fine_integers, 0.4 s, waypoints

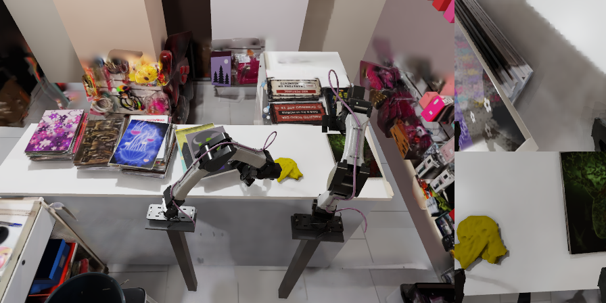R 279 -350 316, 48 2 -88, 0 -100 -2, 90. L 235 39 59, 54 52 -67, -33 -60 -73, 90. Camera -588 28 1178, 64 5 -77, 7 -100 0
27855,-34972,31571,-30282,17,-7749,8960,23488,3913,5871,-22522,6920,-5091,8960

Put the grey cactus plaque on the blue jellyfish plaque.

27855,-34970,31572,-30281,16,-7749,8960,22718,4715,6791,-18509,11423,-6374,8960
